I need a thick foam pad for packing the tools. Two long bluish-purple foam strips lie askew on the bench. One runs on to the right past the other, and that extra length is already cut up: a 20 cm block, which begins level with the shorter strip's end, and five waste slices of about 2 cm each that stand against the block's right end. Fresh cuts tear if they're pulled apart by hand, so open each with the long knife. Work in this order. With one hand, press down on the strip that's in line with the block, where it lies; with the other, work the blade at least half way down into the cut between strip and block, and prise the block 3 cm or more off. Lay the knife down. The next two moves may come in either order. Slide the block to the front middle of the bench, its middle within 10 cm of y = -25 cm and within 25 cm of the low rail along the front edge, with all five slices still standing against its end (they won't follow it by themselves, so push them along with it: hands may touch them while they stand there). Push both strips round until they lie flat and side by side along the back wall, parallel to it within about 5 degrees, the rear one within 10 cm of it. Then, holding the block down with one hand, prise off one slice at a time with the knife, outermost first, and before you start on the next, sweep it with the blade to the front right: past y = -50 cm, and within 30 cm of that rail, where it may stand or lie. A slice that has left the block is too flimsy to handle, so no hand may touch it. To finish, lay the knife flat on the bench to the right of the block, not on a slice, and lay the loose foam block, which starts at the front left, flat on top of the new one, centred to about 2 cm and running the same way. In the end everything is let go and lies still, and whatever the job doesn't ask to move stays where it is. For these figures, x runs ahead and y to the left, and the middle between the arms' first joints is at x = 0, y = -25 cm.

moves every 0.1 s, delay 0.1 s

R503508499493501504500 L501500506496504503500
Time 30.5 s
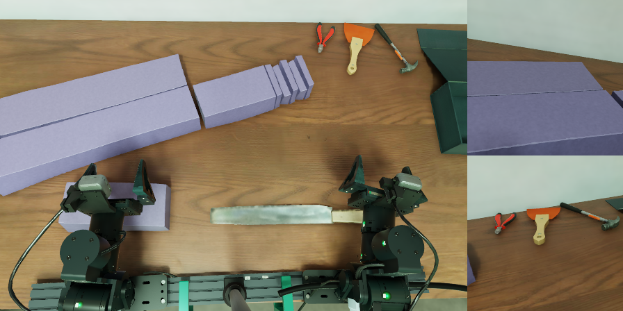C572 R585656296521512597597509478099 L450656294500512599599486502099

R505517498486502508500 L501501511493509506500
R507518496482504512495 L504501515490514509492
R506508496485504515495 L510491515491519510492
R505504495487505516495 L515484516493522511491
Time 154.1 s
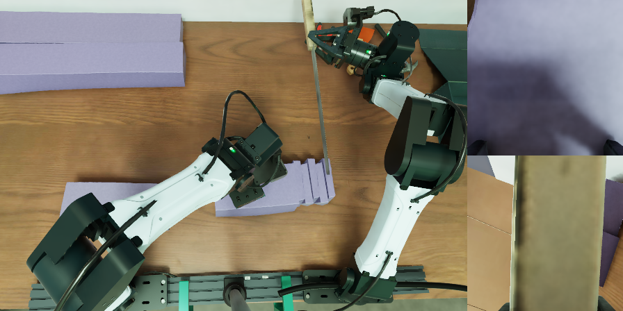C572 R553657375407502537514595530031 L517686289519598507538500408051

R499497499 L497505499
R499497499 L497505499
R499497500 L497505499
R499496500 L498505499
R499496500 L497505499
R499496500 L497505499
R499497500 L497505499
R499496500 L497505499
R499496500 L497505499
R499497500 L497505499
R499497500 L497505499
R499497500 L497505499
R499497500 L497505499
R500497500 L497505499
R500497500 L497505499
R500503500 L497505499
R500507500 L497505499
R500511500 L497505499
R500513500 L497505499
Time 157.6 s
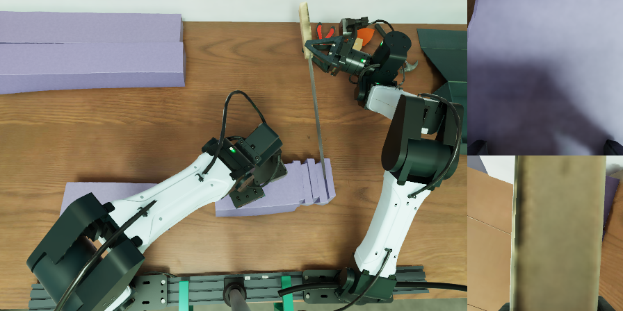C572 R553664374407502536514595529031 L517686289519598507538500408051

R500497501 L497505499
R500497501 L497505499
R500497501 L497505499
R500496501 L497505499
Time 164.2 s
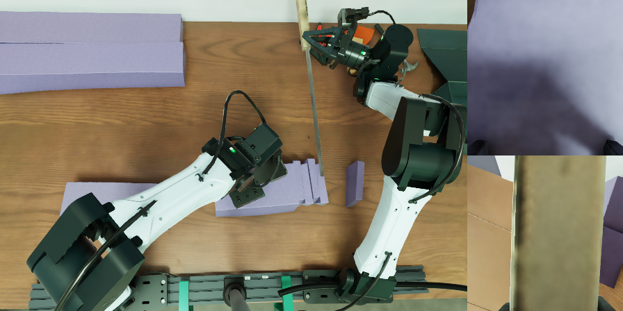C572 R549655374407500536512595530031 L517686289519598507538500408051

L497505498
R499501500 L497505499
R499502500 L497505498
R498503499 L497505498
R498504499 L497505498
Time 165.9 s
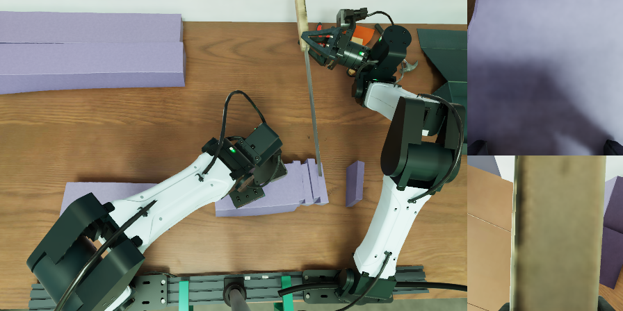C572 R549656374407500536511595530031 L517686289519598507538500408051

L497505498
L497505499
L497505498
R500506500 L497505498
R500510500 L497505498
R500513500 L497505498
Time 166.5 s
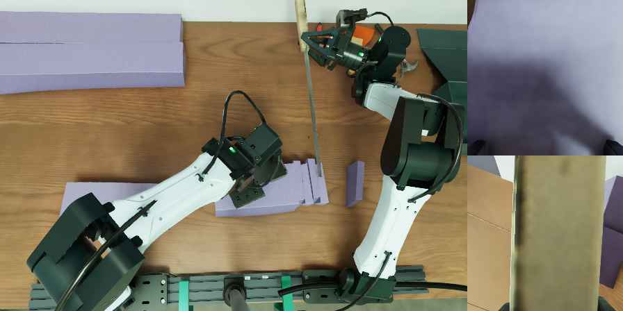C572 R549657373407500536511595530031 L517686290519598507538500408051

R500510500 L497505498
R500507500 L497505498
R500505500 L497505498
R500506500 L497505498
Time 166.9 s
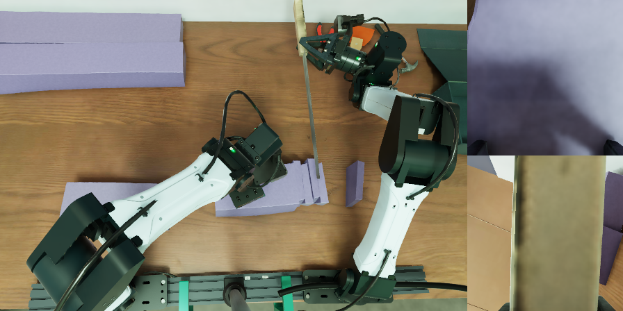C572 R549661373407500536511595529031 L517686290519598507538500408051

R500508500 L497505498
R500509500 L497505498
R500506500 L497505498
R500503500 L497505499
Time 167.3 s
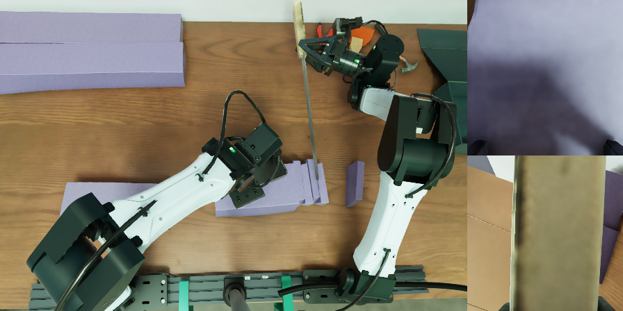C572 R549663373407500536511595529031 L517686290519598507538500408051

L497505499
L497505499
L497505498
L497505498
L497505498
L497505498
R500494500 L497505498
R500488500 L497505498
R500482500 L497505498
R500475500 L497505498
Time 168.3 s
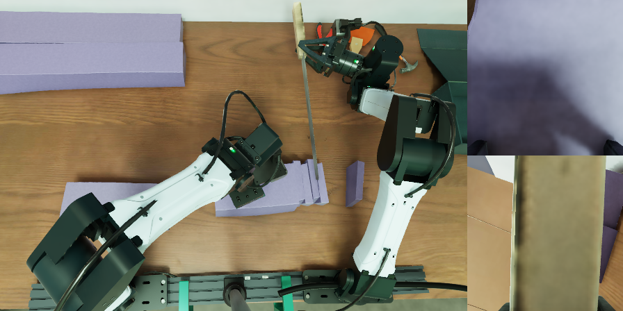C572 R549664373407500536511596527031 L517686290519598507538500408051

R500473500503500499490 L497505498
R500472500504500499490 L497505498
R500470500506500499490 L497505498
R500469500506500499490 L497505498
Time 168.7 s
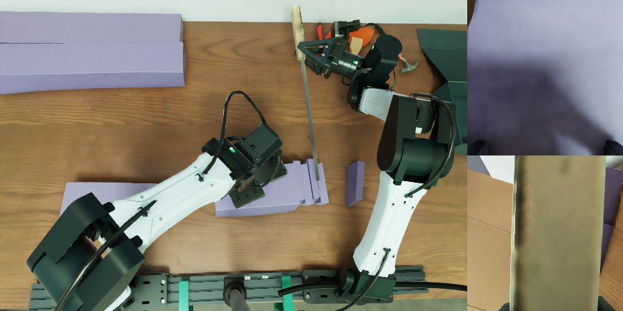C572 R549665373407501536511596524031 L517686290519598507538500408051

R500469500506500500490 L497505498
R500469500506500500490 L497505498
R500471500505500500490 L497505498
R500478500503500500490 L497505498
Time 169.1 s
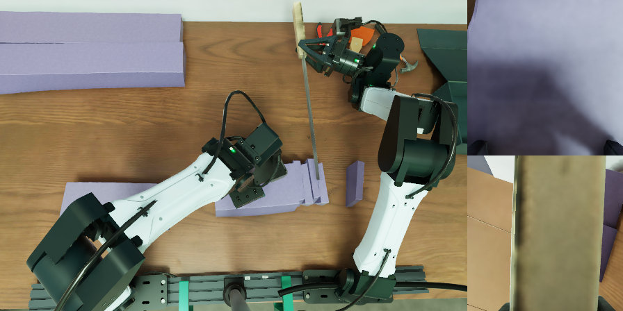C572 R549662373407501536512595528031 L517686290519598507538500408051

R500488501 L497505498
R501497501 L497505499
R500501502 L497505498
R500501502 L497505498
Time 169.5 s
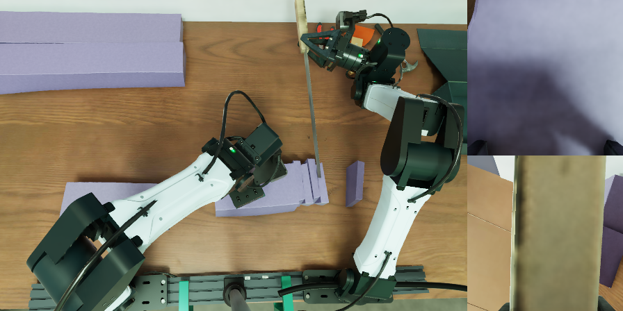C572 R549657373407500536512595530031 L517686290519598507538500408051

L497505498
L497505498
R500503500 L497505498
R500503500 L497505498
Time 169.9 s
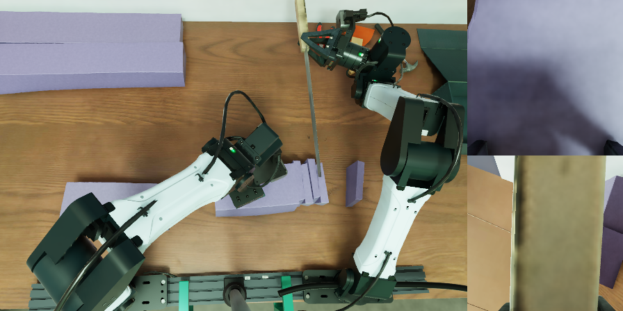C572 R549656374407500536511595530031 L517686290519598507538500408051

R500503500 L497505498
R500503500 L497505498
R500503500 L497505498
R500503500 L497505498
R500503500 L497505498
R500503500 L497505498
R501503500 L497505498
R500503500 L497505498
R500503500 L497505498
R502503500 L497505498
R503503500 L497505498
R504503501 L497505498
R506503501 L497505498
R505503501 L497505498
R504503500 L497505498
R503503500 L497505498
R503503500 L497505498
R503503500 L497505498
R503503500 L497505498
R503503500 L497505498
R503503501 L497505498
R503503501 L497505498
R503503500 L497505498
R502503499 L497505498
R501502499 L497505498
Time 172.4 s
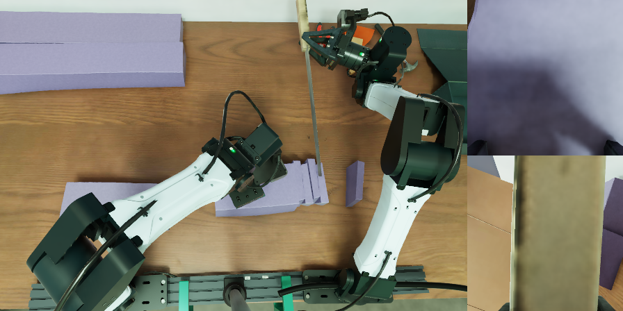C572 R550657374407500537512595530031 L517686290519598507538500408051

R499502499 L497505498
L497505498
L497505498
L497505498
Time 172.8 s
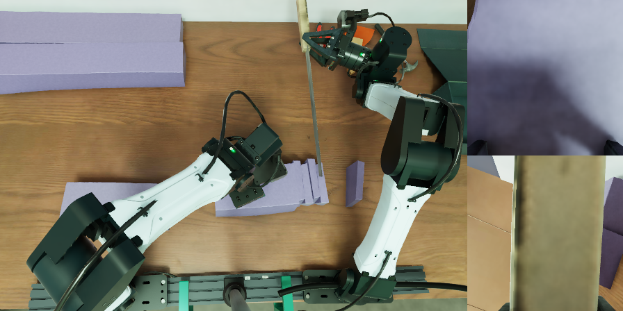C572 R550657374407500537512595530031 L517686290519598507538500408051

L497505498
R499506500 L497505498
R500511500 L497505498
R499513500 L497505498
R499509499 L497505498
R499507499 L497505498
R499507499 L497505498
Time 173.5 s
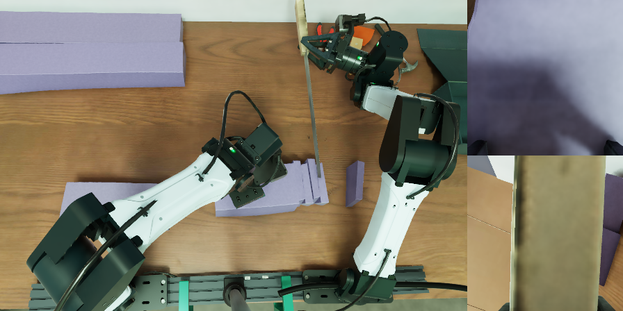C572 R550661374407500537511595529031 L517686290519598507538500408051

R499510499 L497505498
R499511498 L497505498
R499510498 L497505498
R499507498 L497505498
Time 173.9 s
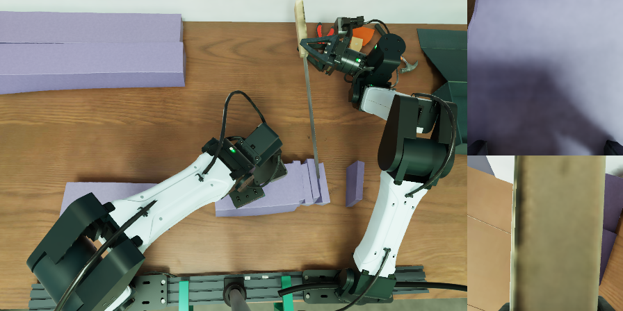C572 R550663374407500537511595530031 L517686290519598507538500408051

R499505498 L497505498
R499504498 L497505498
R499503498 L497505498
R499503498 L497505498
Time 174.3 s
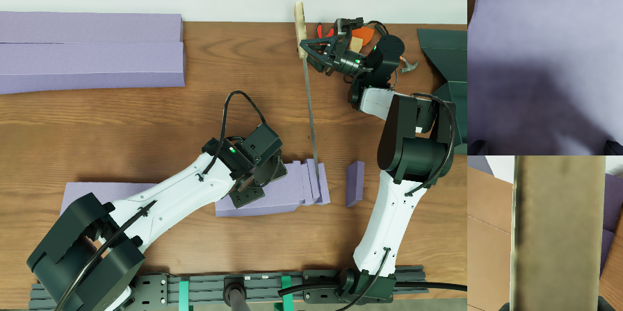C572 R550664374407500537511595530031 L517686290519598507538500408051

R499503498 L497505498
R499504498 L497505498
R499504498 L497505498
R499503499 L497505498
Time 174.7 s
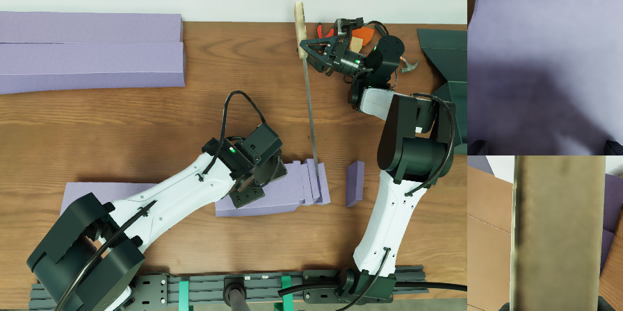C572 R550664374407500537511595530031 L517686290519598507538500408051

L497505498
L497505498
L497505498
R502508490 L497505498
R504516480 L497505498
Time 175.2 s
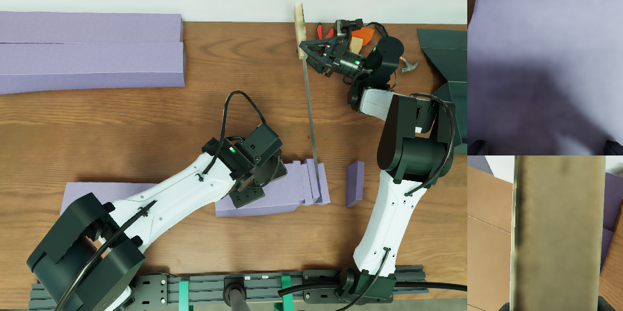C572 R550665373407500537511595530031 L517686290519598507538500408051

R506522473 L497505498
R509520473 L497505498
R509513483 L497505498
R507509493 L497505498
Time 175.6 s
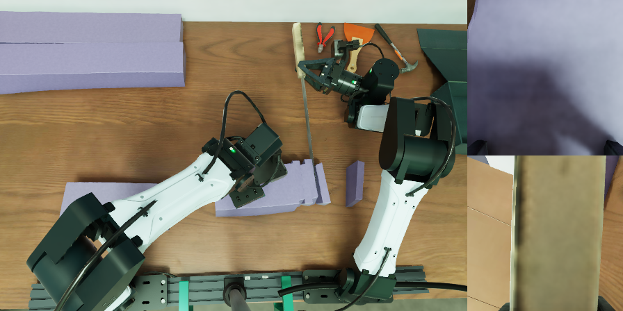C572 R551673365407500536511595530031 L517686290519598507538500408051

R514503500500502500490 L497505498
R521502501500504499490 L497505498
R535500501500506499490 L497505498
R543499501501508498490 L497505498
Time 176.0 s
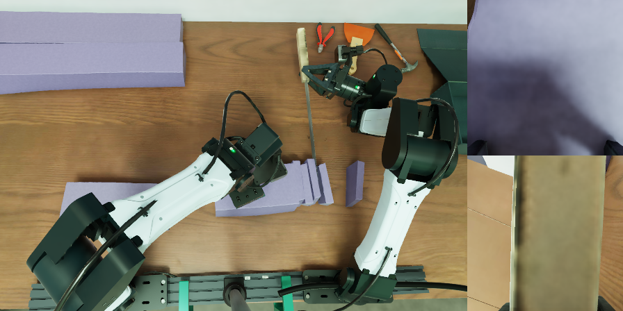C572 R555675364408500538512595528031 L517686290519598507538500408051

R539496500502507498490 L497505498
R535493499503506497490 L497505498
R533490499504506497490 L497505498
R535488498505506496490 L497505498
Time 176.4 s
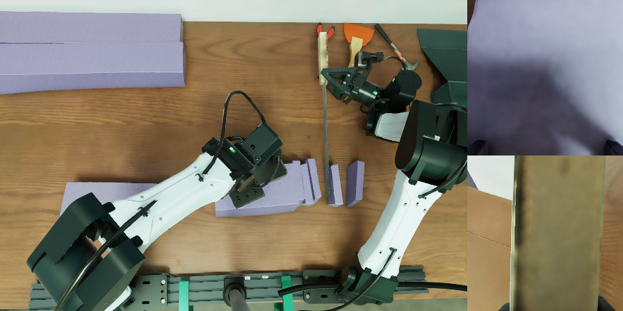C572 R568678364411502546515596524031 L517686290519598507538500408051

R538485499506506496490 L497505498
R541482498506507496490 L497505498
R543479498507507495490 L497505498
R537478498507506495490 L497505498
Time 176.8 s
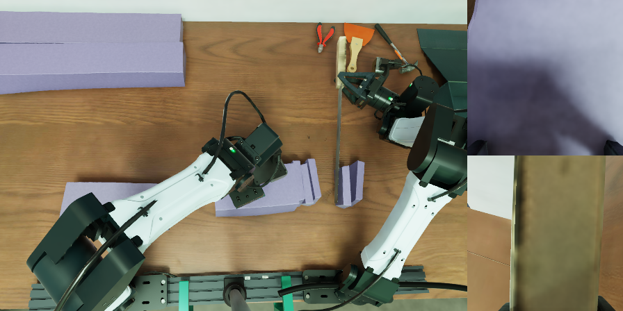C572 R580681363416504554517596520031 L517686290519598507538500408051

R531474499508504494490 L497505498
R526472500509503494490 L497505498
R506455504510499495490 L497505498
R488438509510495496490 L497505498
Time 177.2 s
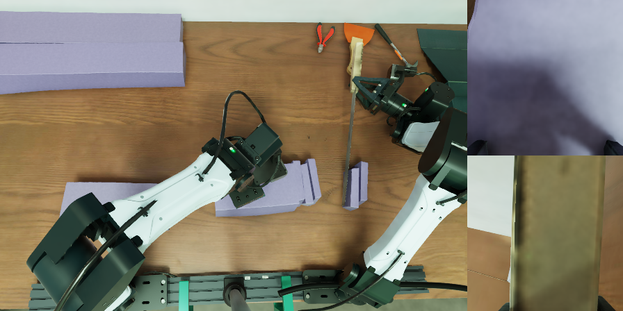C572 R590683362420506560519597516031 L517686290519598507538500408051

R473428515510493497490 L497505498
R462424519509491498490 L497505498
R455431521507491499490 L497505498
R455437522505493500490 L497505498
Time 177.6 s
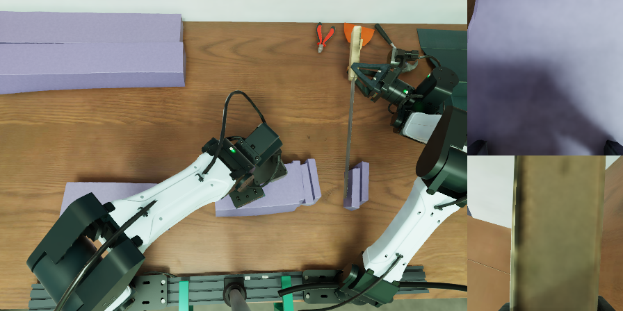C572 R582670365416504554519596522031 L517686290519598507538500408051

R458444521505495500490 L497505498
R461449520505496501490 L497505498
R468453516506498500490 L497505498
R467458515506498501490 L497505498
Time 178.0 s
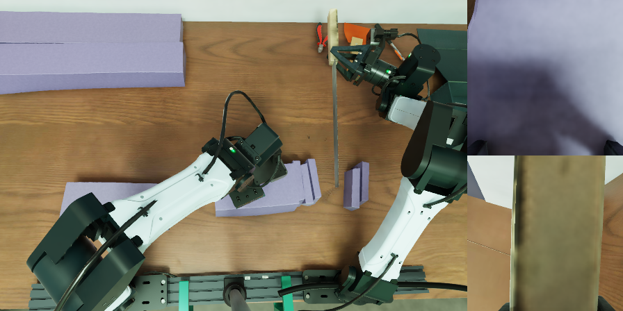C572 R567663370411503546515596523031 L517686290519598507538500408051

R467462513506497501490 L497505498
R467465513506497501490 L497505498
R478471510505499501490 L497505498
R483480509504499501490 L497505498
